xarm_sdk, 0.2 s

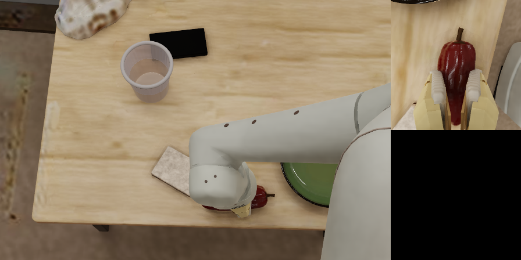R 385 -54 22, 5 -21 -98, -98 -21 0, 46. Camera 157 23 1089, 33 2 -94, 5 -100 0
arm.set_servo_cartesian([385.4, -53.8, 21.8, -179.8, -12.5, -78.1])
arm.set_gripper_position(262)

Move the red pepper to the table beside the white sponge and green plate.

arm.set_servo_cartesian([384.3, -53.6, 14.3, -180.0, -12.4, -78.0])
arm.set_gripper_position(24)
